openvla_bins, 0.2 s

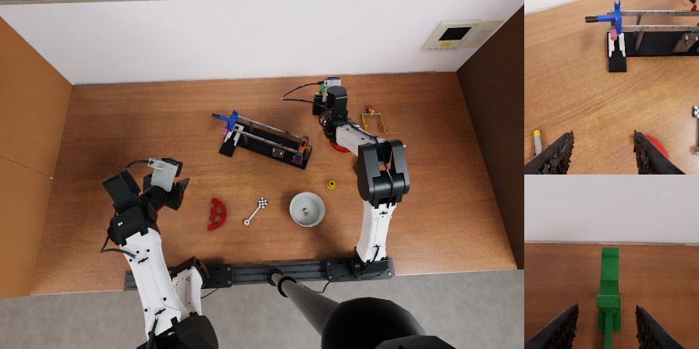R 222 -290 997, -4 -66 75, 100 -3 2, 40. L -232 10 763, 28 -44 85, 93 36 -12, 41. Camera 949, 0 -31 -95

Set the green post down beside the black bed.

128 126 132 128 128 128 117 128 128 128 128 128 128 121
